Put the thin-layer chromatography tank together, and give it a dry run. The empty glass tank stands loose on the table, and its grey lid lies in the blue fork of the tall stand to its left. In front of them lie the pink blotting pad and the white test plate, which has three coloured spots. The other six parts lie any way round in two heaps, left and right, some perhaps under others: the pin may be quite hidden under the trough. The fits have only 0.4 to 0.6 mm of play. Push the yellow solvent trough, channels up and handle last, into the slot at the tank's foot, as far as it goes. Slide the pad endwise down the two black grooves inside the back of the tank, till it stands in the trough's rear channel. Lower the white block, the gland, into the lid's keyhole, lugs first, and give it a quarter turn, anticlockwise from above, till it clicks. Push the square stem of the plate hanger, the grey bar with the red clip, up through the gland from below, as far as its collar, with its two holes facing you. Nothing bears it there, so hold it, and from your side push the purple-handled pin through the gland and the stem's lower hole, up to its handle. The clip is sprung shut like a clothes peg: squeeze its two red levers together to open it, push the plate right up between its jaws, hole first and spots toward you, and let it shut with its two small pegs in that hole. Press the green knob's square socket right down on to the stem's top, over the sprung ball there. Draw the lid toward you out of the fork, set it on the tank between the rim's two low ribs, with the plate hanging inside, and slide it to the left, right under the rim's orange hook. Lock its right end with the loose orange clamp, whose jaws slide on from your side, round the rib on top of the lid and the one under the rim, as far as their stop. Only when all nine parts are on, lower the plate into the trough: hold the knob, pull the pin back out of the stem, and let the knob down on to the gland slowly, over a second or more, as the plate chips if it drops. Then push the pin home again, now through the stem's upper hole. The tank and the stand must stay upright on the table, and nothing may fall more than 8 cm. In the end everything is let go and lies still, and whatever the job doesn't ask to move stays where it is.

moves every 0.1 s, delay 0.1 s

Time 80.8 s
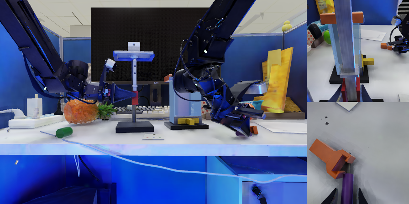C502 R557524362562573530539504408011 L486500392599508515515499401017

R500502500499500500495
R500502500500500500495
R500502500500500500495
R500502500
hold
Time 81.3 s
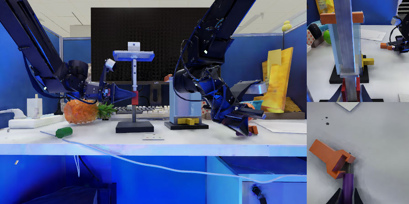C502 R557524363562573530539505408011 L486500392598508515515499401017

R495501497
R490499495
R486498493
R483497492
R489497494
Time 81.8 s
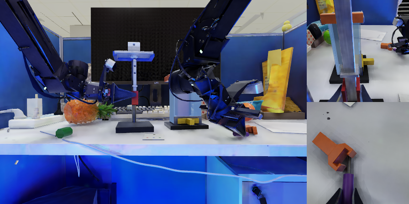C502 R553524361562572530540504408011 L486500392599508515515499401017

R493494496
R496492498
R496490498
R496490498
R495489498
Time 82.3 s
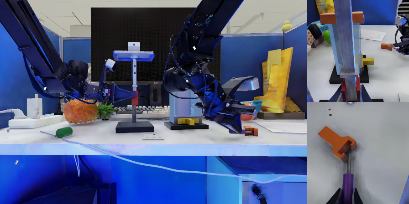C502 R551522360562572530540503408011 L486500392599508515515499401017

R496489498
R496490498
R497493499
R498495499
R498496499
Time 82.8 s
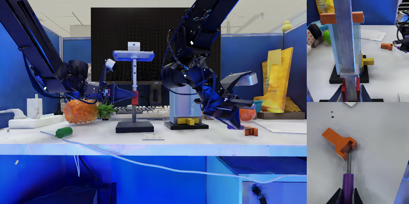C502 R550520359563572529539503408011 L486500392599508515515499401017

R498496499
R498496499
R498496499
R499497500
hold
hold
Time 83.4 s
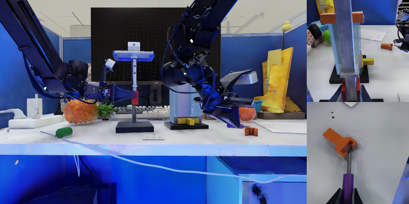C502 R550519359562573530539504408011 L486500392599508515515499401017

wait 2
R489489502502493503490 L499500501
R478478504504487505490 L498500501
R480482505503488504490 L498500501
R480484504503488504490
R478481502503485505490
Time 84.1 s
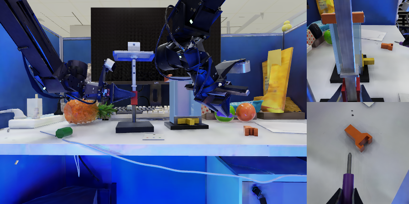C502 R543512360554574540550510414011 L485500392598508516516499401017

R482483503504488504490
R480482504504487504490
R478481502504485504490
R482483503504488504490
R480483503504487504490 L500498500
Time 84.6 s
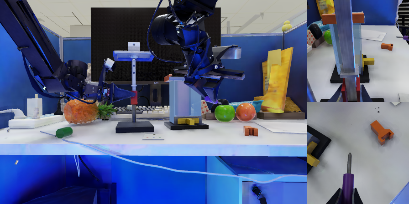C502 R534502360538575554565520427011 L485499393598508515516499401017

R477480501504485505490 L500496500
R481483502504488504490 L500496500
R479482503504487505490 L500493500
R476480502504485505490 L500491500
R480482503504488504490 L500493500
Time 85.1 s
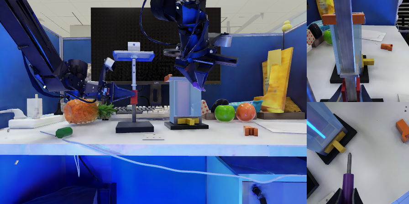C502 R525492360519574564577529444011 L485498393598508515516498401017

R479481504505488504490 L500494500
R475478504505485505490 L500493500
R479480504505488505490 L500493500
R478479506505487505490 L501495500
R473476507506485506490 L500497500
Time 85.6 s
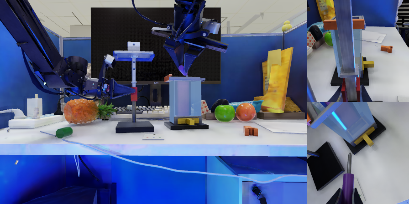C502 R517485360504571570583536459011 L485497393598508515516498401017

R477478506505487506490 L500497500
R475477508506487506490 L500497500
R472476510506486505490 L500497500
R475478511506488505490 L500497500
R474479512505487505490 L500498500
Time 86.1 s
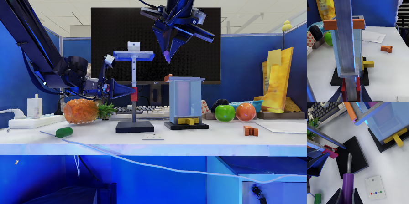C502 R506473362482565573586547480011 L485497393598508515516498401017

R471479514505486505490 L500498500
R472479513505487505490 L500498500
R474480514506488505490
R475482515505488505490
R477483515505489505490
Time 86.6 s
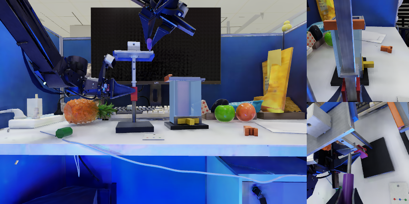C502 R496466366466561572585552497011 L485496393598508515516498401017

R481485512504491504490
R485489509504494503490
R489492510503495502490
R490494511503496502490
R492494511502497502490
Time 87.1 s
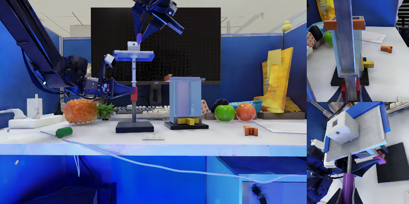C502 R490462370456557570583555506011 L485496393598508516516499401017

R492495510502497502490
R493495509502497501490 L500503500
R493496509502497501490 L500503500
R493496509502497501490 L500502500
R495497507502498501490 L500502500
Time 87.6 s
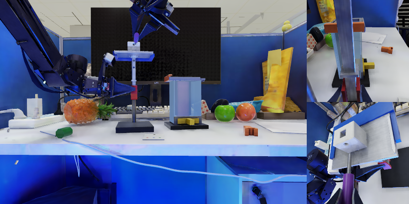C502 R488460374454556569582556509011 L485495393598508516516500401017

R496498504 L500502500
R497498503
R497498503
R497498503
R497498503
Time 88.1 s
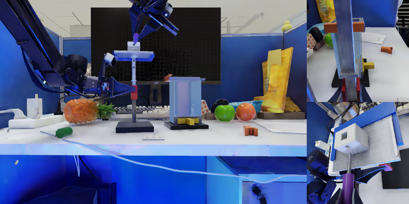C502 R488460374453556569582556510011 L485495393599508515516499401017

R497498503
R498498502
R499498501
hold
hold
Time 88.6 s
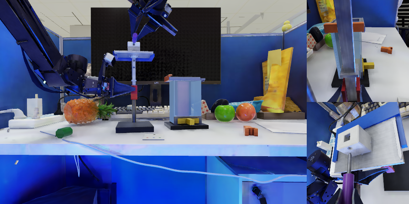C502 R487460375452555569582557511011 L485495393599508515515499401017

hold
L500493500
L501485500500500499490
L500478500
L500471500
L500466501
L499459502504499499490
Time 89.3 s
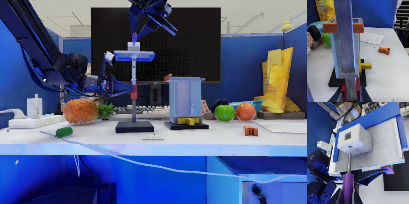C502 R487460375452555569581557511011 L485495392599509514515494401017

L499453503507499499490
L497447503509499498490
L496445501511501497490
L496443500512502497490
L496444499513502496490
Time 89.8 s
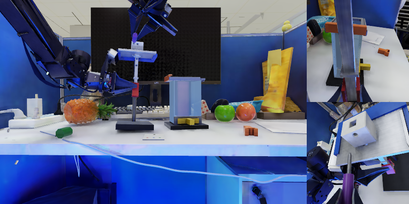C502 R487460375452555569581557511011 L486493393598513516517487402017

L496445498515502496490
L496445497515502496490
L496445497516502496490
L496445497516503496490
L496445497516503496490
L497446497515503496490
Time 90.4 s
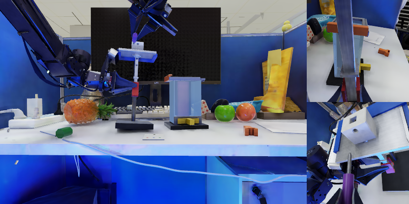C502 R487460375452555569581557511011 L486492393598513516518485403017

L498448495515503496490
L500451493514503496490
L503455491513504497490
L505475495504500499490
L500500500500500500490
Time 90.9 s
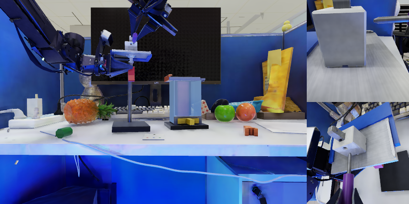C502 R487460375452555569581557511011 L484478392599506514514497401017

L500500500500500500490
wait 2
L501501500
L501503500500500499490
L500504500
L500505500501500498490
L501506500
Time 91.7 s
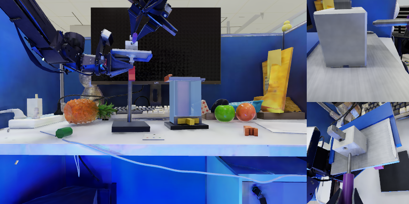C502 R487460375452555569581557511011 L484478392599505514514496401017

L501507501
L501509501501500498490
L501510501
L501510501
L502511502
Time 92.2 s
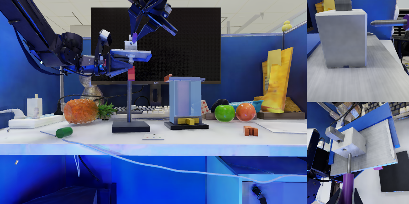C502 R487460375452555569581557511011 L483478392599503514514496401017

L502511502
L502511502
L502511503
L502511503
L501512503
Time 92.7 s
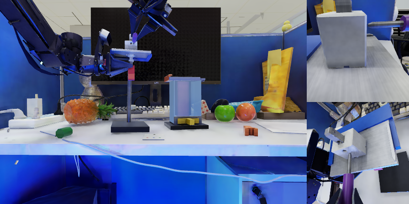C502 R487460375452555569581557511011 L484477391599502513513498401017

L501513504
L500514504
L500513504
L500512504
L500512503497499500490
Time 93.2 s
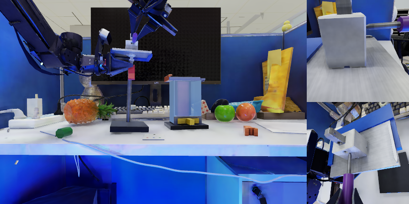C502 R487460375452555569581557511011 L484477391599501513513500401017

L500511503497499500490
L500510503497498501490
L501510503496498501490
L501509503497498501490
L501509503497498501490
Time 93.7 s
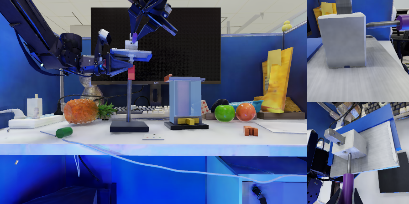C502 R487460375452555569581557511011 L484477391599501512512501401017

L501508502497499501490
L501508502496499501490
L501507502496499500490
L500507502496499500490
L500506502496499500490
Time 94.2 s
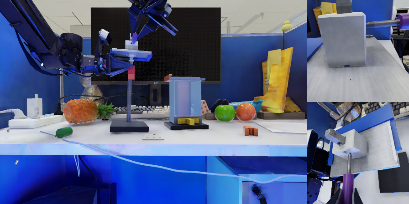C502 R487460375452555569581557511011 L484477391599501512512501401017

L500506501496499500490
L500506501496499500490
L500505501497499500490
L501505501497499500490
L501505501497499501490
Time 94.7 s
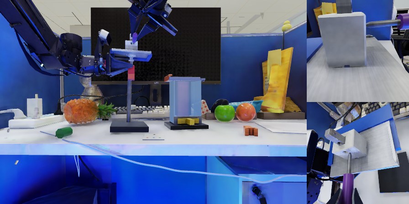C502 R487460375452554569581557511011 L484477392599501512512501401017

L501504501
L501505501497499501490
L500505501497499500490
L500504501
L500503501
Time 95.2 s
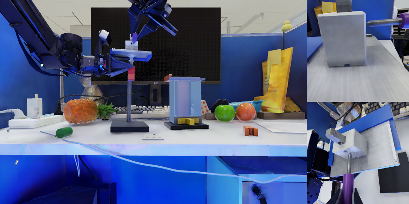C502 R487460375452554569581557511011 L484477392599501513513500401017

L501502500
hold
hold
hold
hold
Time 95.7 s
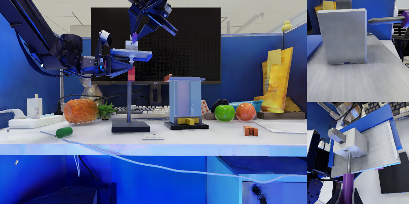C502 R487460375452554569581557511011 L484478392599501513513499401017

L499501500500499500490
L498501500500498499490
L497500500501497499490
L497497501501496498490
L496496501501496498490
L496495502501495498490
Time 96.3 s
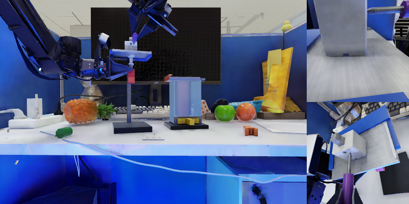C502 R487460375452554569581557511011 L484480391599500516516498401017

L495494503501495499490
L494494503501495499490
L494494503502496497490
L494493503502498495490
L494493502503499494490
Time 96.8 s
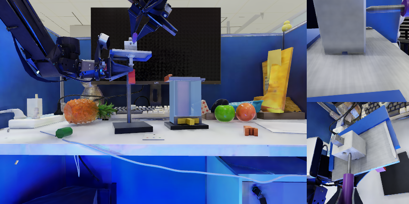C502 R487460375452554569581557511011 L484480391598498520520498402017

L494493502503498493490
L494493502503498493490
L494493502503499494490
L494494502502499496490
L494494502502499498490
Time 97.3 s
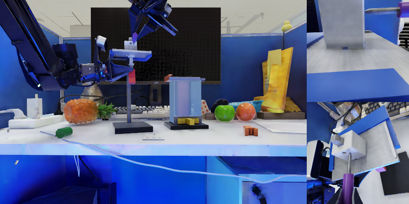C502 R487460375452554569581557511011 L484480391597489520520498402017

L494494503
L494494503
L494494503
L495494502
L496495502
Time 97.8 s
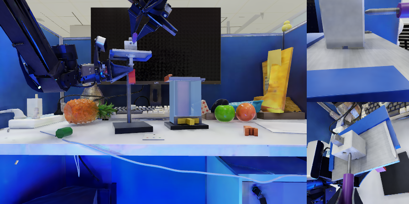C502 R487460375452554569581557511011 L484480391597488520520498402017

L496495502
L496495502
L496496502
L497497501
L497498501
L498498501
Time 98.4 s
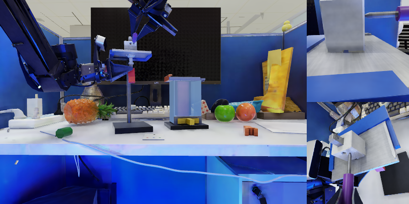C502 R487460375452554569581557511011 L483479391597487520520499402017

L498499501
L498499501
L498499501
L498499501
L498499501
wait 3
R500500497 L499500501
R501500494 L500499501500499502490
R500500491500496500490 L500497501
R497497490501492500490 L500496501
R497497493501493500490
R498499499501497500490 L501498500
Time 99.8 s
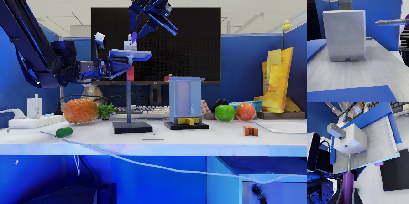C502 R486460372448555566581557517011 L483477391597489521521500402017

R500499505 L501497500
R499499505 L502497500
R499501503 L502496501
R500502500 L502495501
L502493501
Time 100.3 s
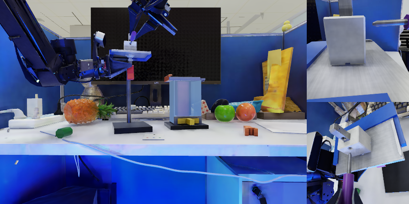C502 R486459373448554566580557517011 L483476391597489521521500402017

L502493500
L502496500
L503498500
L504498500
L504498500
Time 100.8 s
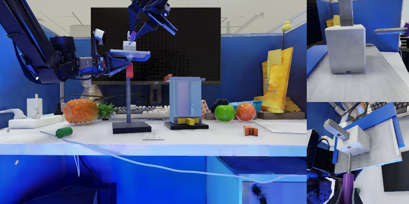C502 R486459373448554566580557517011 L482475392597489521521499402017

L504498500
L504498499
L504498499
L504499499
L504499499
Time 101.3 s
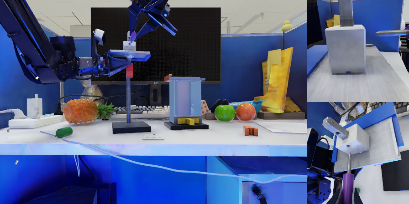C502 R486459373448554566581557517011 L482475392597489521521499402017

L503498499
L503499499
L502499500
hold
hold
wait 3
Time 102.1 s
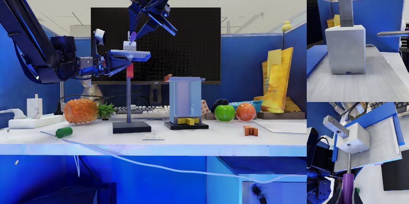C502 R486460373448554566581557517011 L482475392597489522522498402017

R498499504
R497499507500502500490
R497500508
R499502507
R500501506
R500501506
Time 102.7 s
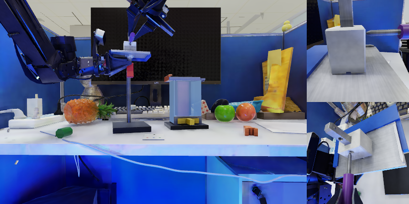C502 R485459376448554567581557517011 L482475392597489522522498402017

R500501507
R499501508
R498500508
R499500508
R499500505
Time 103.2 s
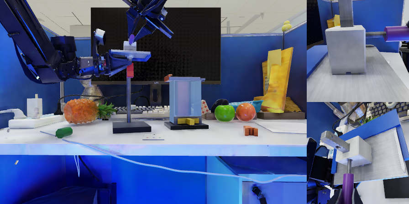C502 R484459379449554567581557516011 L482475392597489522522498402017

R500500502
hold
hold
R500500504 L500498499
R499500507501501500490 L500497499
R499500508 L500498499
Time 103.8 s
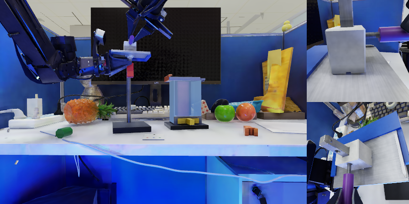C502 R484460380449554567581557516011 L482475392597489522522498402017

R499499508 L500498499
R499499508 L500498499
R499499508 L500498499
R499499505 L500498499
R500499502 L500498499
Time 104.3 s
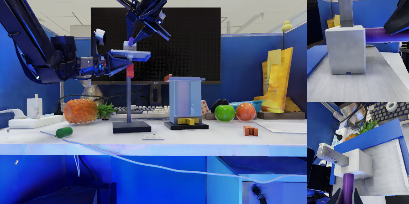C502 R483460383449554567581557516011 L482475392597489522522498402017

R500499502
R500499503
R500499502
R500499502
R500499502
R500499502
R500499502
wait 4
R501499501501500500518 L500500499
R501499501501500500518 L500501499
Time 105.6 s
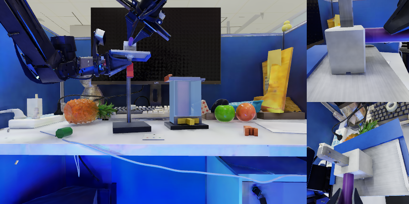C502 R483459383449554567581557516013 L482475392597489522522498402017

R500500500500500500513
R499505496
R507499487
R513490478
R513488478498499500500
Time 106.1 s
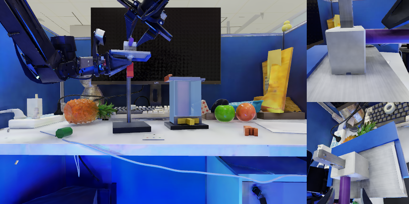C502 R486459382450554568582556515028 L482475392597489522522498402017

R510491483499499500500
R506505488497499498500
R504510490496499497500
R504508491496499497500
R504507491497500497500
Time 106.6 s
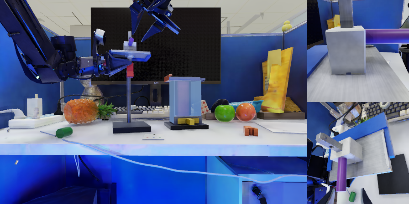C502 R489458377451557566583555514028 L482475392597489522522498402017

R504507491497500497500
R504508491497500497500
R504508491497499497505
R504508491497499497505
R504508492497500496500
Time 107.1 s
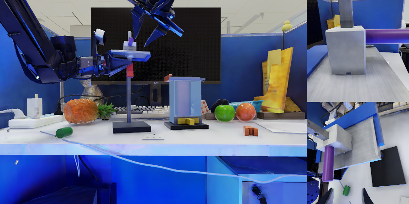C502 R491463375454562564585552511031 L482475392597489522522498402017

R503508492496500496500
R503509491496500497500
R503509492497500497500
R503511492497500497505
R504510491496500496505
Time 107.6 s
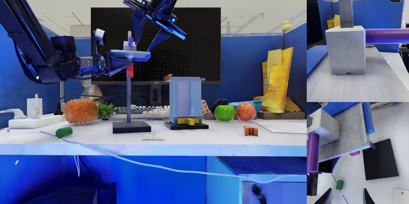C502 R492468372458567561588547508034 L482475392597489522522498402017

R506519487493500493510
R508529483491500491508
R506525486493499493500
R506527486492500492511
R506531486491500490511
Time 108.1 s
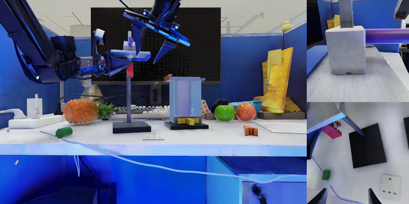C502 R495477368465576554592539504048 L482475392597489522522498402017

R507536484489500489506
R508539484488500488513
R507539485488500488512
R506534486489500489507
R505533487489501489500
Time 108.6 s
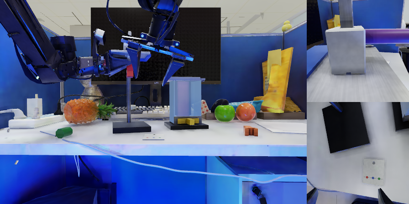C502 R498494362480589540598522500066 L482475392597489522522498402017

R504531488489501489500
R504532488489501489500
R504519491493501493500
R504514492495501495500
R503514493495501495500
